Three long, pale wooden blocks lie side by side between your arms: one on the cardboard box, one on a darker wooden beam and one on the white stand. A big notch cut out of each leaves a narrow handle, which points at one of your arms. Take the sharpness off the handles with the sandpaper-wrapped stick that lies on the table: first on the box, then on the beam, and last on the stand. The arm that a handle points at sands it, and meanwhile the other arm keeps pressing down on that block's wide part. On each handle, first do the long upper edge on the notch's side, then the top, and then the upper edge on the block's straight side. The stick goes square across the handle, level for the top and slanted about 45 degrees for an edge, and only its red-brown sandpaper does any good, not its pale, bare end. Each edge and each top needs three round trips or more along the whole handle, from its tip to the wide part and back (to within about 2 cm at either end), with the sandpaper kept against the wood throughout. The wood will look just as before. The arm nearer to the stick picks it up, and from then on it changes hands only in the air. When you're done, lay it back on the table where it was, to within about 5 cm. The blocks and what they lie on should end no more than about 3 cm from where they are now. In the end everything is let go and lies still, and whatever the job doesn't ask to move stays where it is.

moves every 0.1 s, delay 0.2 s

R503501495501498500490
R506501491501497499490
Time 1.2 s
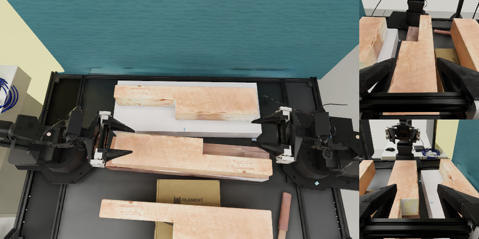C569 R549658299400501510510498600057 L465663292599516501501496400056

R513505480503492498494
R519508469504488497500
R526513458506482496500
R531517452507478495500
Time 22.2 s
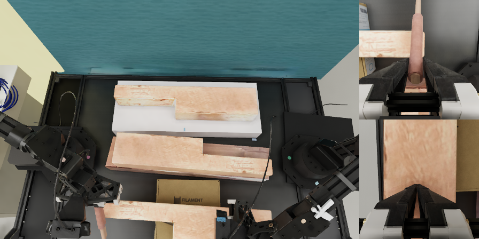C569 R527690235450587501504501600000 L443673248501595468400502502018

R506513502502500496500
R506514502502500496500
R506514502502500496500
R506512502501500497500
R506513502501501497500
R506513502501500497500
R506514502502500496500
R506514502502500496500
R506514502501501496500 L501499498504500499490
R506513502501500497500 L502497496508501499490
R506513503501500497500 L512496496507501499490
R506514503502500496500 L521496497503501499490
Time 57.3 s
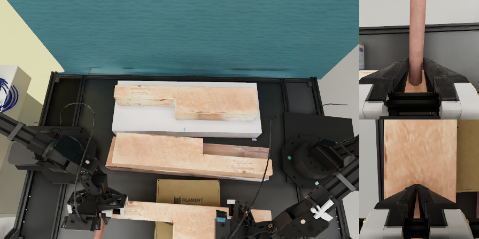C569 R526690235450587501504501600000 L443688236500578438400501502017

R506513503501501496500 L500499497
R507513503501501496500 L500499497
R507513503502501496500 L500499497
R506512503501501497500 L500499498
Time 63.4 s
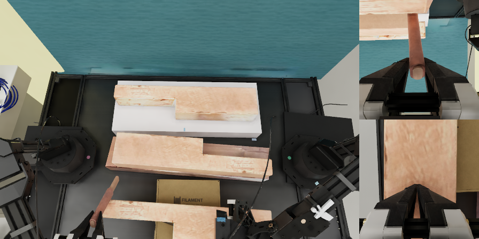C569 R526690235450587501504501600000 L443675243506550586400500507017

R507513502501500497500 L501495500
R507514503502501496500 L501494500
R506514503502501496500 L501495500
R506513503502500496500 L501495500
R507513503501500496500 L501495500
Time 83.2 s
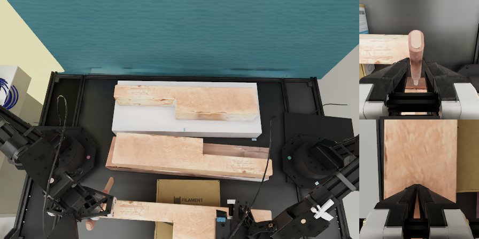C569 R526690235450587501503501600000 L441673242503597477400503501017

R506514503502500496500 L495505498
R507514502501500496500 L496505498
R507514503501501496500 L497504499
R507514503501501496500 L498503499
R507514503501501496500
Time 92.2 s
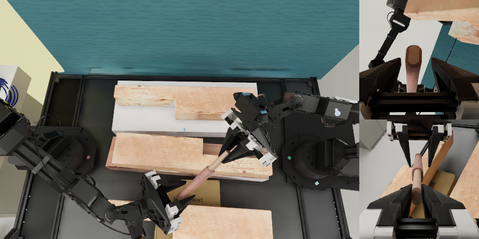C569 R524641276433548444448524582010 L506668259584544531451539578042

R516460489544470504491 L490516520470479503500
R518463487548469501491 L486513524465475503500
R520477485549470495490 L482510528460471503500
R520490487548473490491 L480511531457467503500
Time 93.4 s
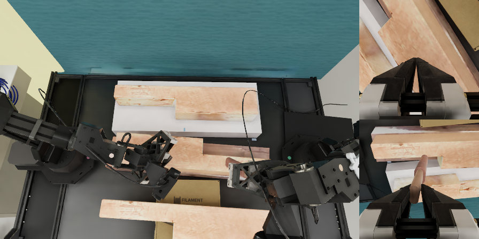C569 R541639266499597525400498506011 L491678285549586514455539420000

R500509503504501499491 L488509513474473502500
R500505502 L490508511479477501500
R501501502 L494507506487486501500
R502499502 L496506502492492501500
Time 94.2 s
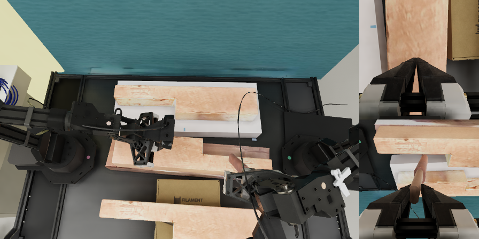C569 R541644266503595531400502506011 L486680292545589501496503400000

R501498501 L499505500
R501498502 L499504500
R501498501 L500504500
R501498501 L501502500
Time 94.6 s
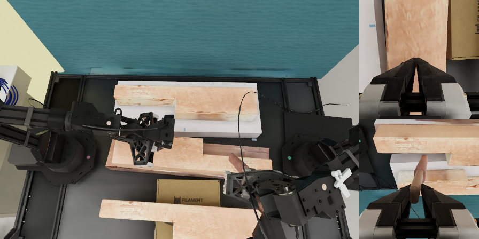C569 R541644266503595532400501506011 L485680292545590500496502400000

L500503500
L500502500
hold
hold
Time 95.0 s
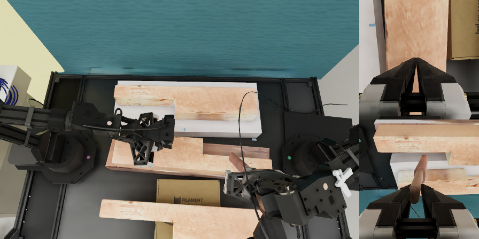C569 R541644266503595532400501506011 L485681292544590500497502400000

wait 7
R505504501501500499491 L500503500
R511507501502501499491 L500505500
R522514501505502498491 L500512500
R531520501508502497491 L500515501
R538525501511501497491 L499518501
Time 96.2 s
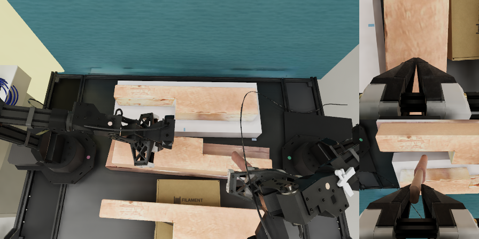C569 R545646267504594534400502508011 L486682292545590500496502400000

R542527502512500498491 L499519501
R541527503512498499491 L499517501
R538526503511497499491 L499515500
R531522501508497500491 L499513500
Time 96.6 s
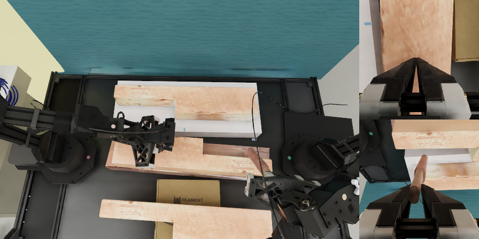C569 R559654268506589546400502509011 L486688292545590500496502400000

R525518500506497500491 L499512500
R518514497502498500491 L498512501
R513511495 L497511500
R511509494499500499491 L495511501
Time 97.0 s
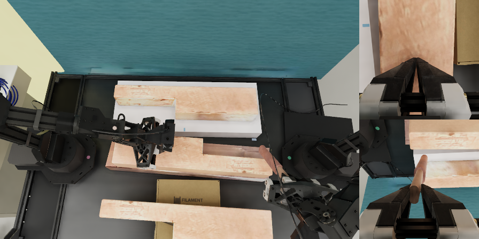C569 R569659268503586552400500506011 L487690292547588500496502400000

R510509493499500499491 L496511500
R508508494 L495510500
R506507495499499498491 L495511500
R504506496 L495511500500500503500
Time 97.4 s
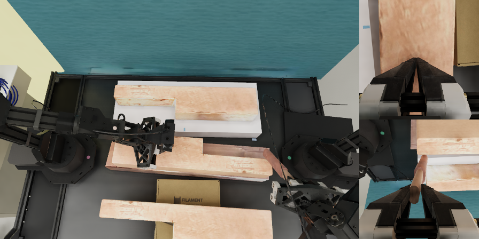C569 R572661266502587550400499506011 L487690292548588500496502400000

R502505497 L495511501500500503500
R502505496 L495511500500501503500
R502506496 L495511500500500503500
R502505496 L494511500500500504500
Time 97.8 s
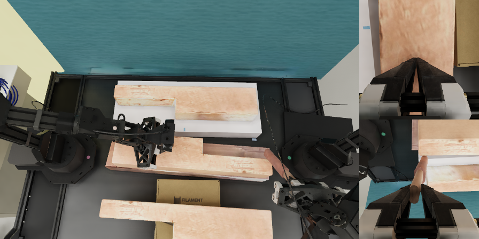C569 R573661266502587549400499506011 L487690292548588500496502400000

R502505496 L494511501500499504500
R501505497 L494511501500499504500
R500504498 L494511501500499504500
R500502498 L494511501500500504500
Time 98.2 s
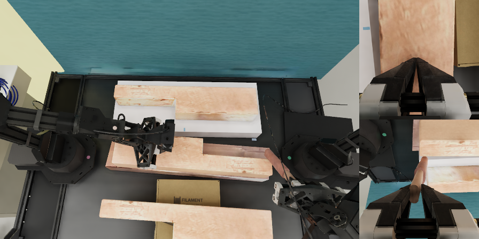C569 R574662266503587549400500506011 L487690292548588500496502400000

R499502499 L494511500500500504500
L494511500500499504500
L494511501500499504500
L494511500500500504500
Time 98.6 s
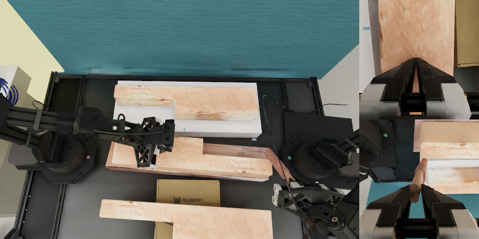C569 R574663265504587549400501505011 L487690292548588500496502400000

R496499500498500501491 L494511501500500504500
R493500500495500501491 L494511500500499504500
R484499500496500501491 L494511501500499504500
R476499502 L494511500500500504500
R465496503 L494511500500500504500
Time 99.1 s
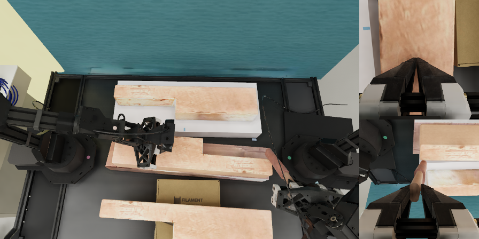C569 R572663265504588547400502505011 L487690292548588500496502400000

R458495504 L494511500500500504500
R451494506 L494511500500499504500
R447494507 L494511500500500504500
R443493508 L494511500500500504500
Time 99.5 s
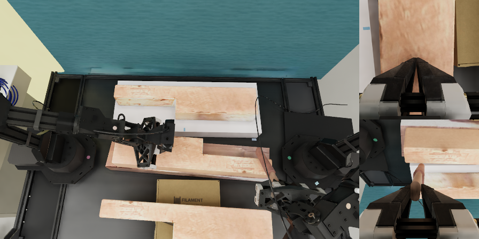C569 R559664265505589546400503505011 L487690292548588500496502400000

R442492509499501502491 L494511501500499504500
R443492509 L494511500500500504500
R444492510499501503491 L494511501500499504500
R449492509500501503491 L494511500500499504500
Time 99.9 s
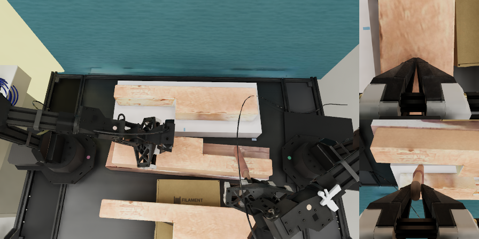C569 R540664266505589545400503504011 L487690292548588500496502400000

R453491509500502503491 L494510501500499504500
R461490508 L494511500500500504500
R467489508 L494510500500500504500
R477490506499501503491 L495510501500499504500
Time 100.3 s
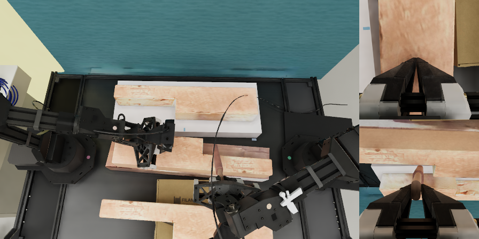C569 R523664267505590544400503505011 L487690292548588500496502400000

R484491506 L494510501500499504500
R495491504498500503491 L494511500500500504500
R502491504497500503491 L494511501500500504500
R513492503498500503491 L495510501500499504500
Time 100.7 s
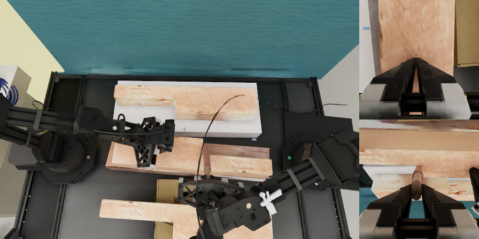C569 R518664267506590544400504506011 L487690292548588500496502400000

R523492501498500503491 L494510500500500504500
R535490499498500503491 L494511501500499504500
R542488497499500503491 L493512500500500504500
R549488496499500503491 L494510501500500504500
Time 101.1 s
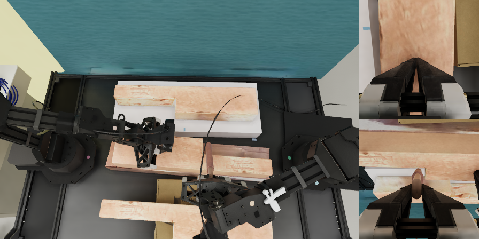C569 R523666267506590542400504506011 L487690292548588500496502400000

R553489497499499503491 L494511500500499504500
R556490499499499503491 L494510500500500504500
R557492499499500503491 L494510501500500504500
R556492500499500503491 L495510501500499504500
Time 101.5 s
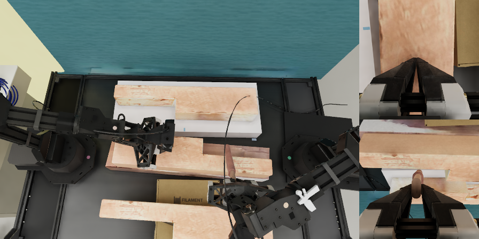C569 R540666265506591542400504506011 L487690292548588500496502400000

R555493501 L494510501500499504500
R551493501 L494510500500500504500
R547494501 L494511501500500504500
R539495502 L494511501500499504500
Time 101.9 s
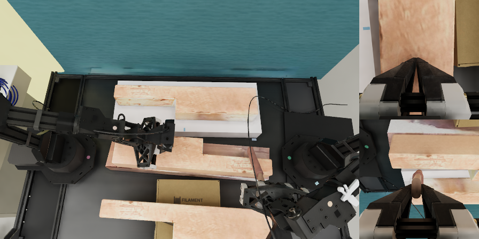C569 R559665264504591541400502506011 L487690292548588500496502400000

R533495502 L494510501500499504500
R524497502 L494510501500499504500
R516498501499500501491 L494510500500500504500
R508499501 L494511501500500504500
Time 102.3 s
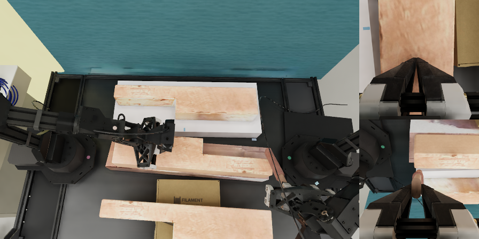C569 R571664263504591541400502505011 L487690292548588500495502400000

R503499501498501501491 L494511500500499504500
R501498502 L494511500500500504500
R500497503 L494510501500500504500
R500497503 L494510500500500504500
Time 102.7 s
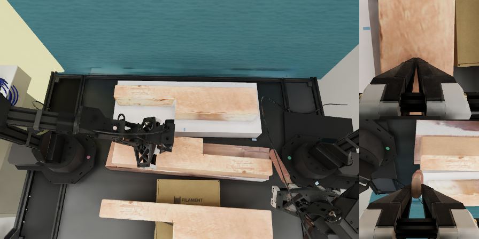C569 R573665262504592539400502505011 L487690292548588500496502400000

R500497503 L494510500500499504500
R499498503 L494511501500499504500
R499499502 L494510501500500504500
R500499502 L494510500500500504500
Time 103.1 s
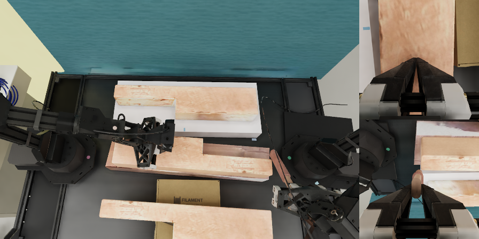C569 R574664262503592538400501505011 L487690292548588500495502400000

L494510500500500504500
L495510500500500504500
L494511500500500504500
L494512501500499504500
L494511501500499504500
L494511501500499504500
R496500500498500501491 L494511501500500504500
R493501500496500501491 L494511501500500504500
R485501500496500500491 L494510500500499504500
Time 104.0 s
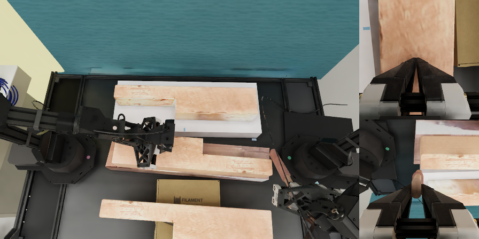C569 R573664263503592538400501506011 L487690292548588500495502400000

R477500499497499500491 L494511500500499504500
R466499499 L494510500500500504500
R459497500 L495510500500500503500
R452497501498499501491 L494510501500499504500
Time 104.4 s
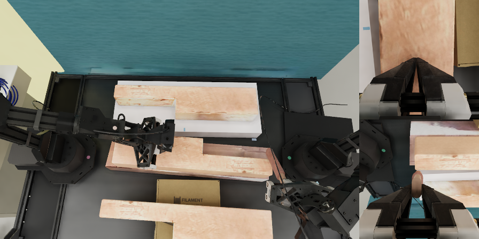C569 R567664264504593536400501507011 L487690292548588500495502400000

R448497501 L494511500500500504500
R445497502 L494511500500500504500
R444496503 L494510500500499504500
R444497503498500501491 L494511501500499504500
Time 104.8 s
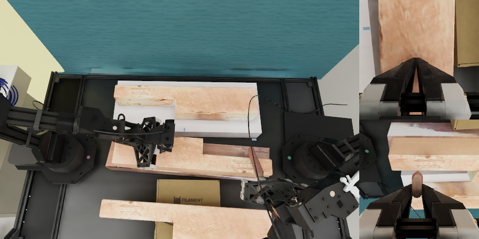C569 R550664265503594535400501506011 L487690292548588500495502400000

R445497503 L494510500500500504500
R449496503 L494510500500500504500
R454496502 L494510500500499504500
R461496501498499501491 L494512501500499504500
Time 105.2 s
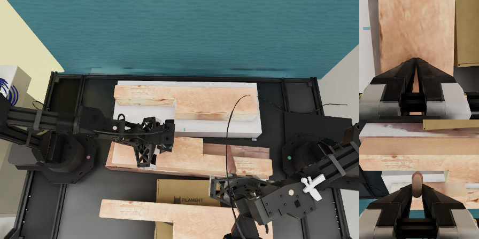C569 R531664267504594533400502507011 L487690292548588500496502400000

R467495500 L494510500500500504500
R476496500498499501491 L494510500500500504500
R484496499497499501491 L494510500500500504500
R494496498497499502491 L494510501500499504500
